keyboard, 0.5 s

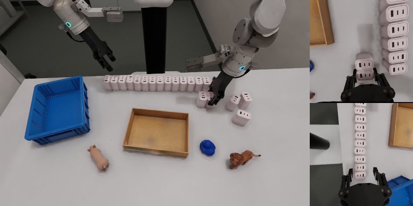R -167 378 479, 43 90 -7, 1 -9 -100, 57. L 200 467 382, -17 99 2, 12 0 99, 43. Camera 510, -1 79 61, 100 2 0

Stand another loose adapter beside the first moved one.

L> r2 s1 z13
